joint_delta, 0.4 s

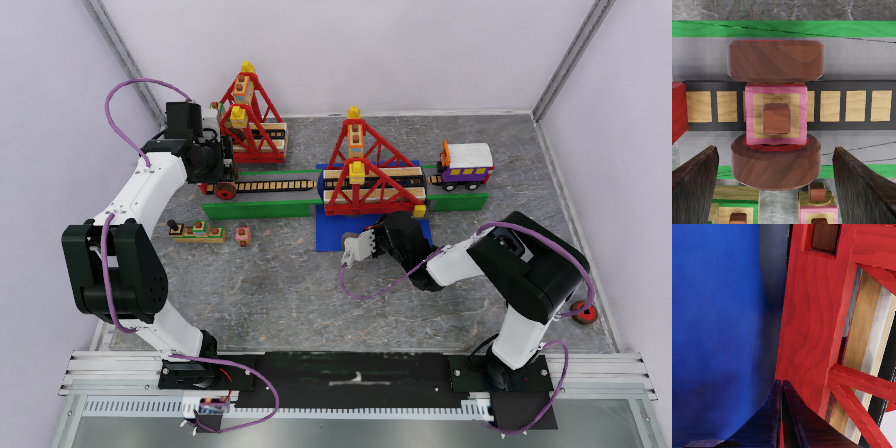R joints 39 105 33 41 9 -75, 360 -82 39, 75 43 -50, 51 9 85, 0. L joints 1 97 78 -33 0 -1, 423 311 140, 60 1 -80, 2 -100 1, 54. Camera -110 4 850, 49 3 -87, 1 -100 -3

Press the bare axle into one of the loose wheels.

L500490503499500500501
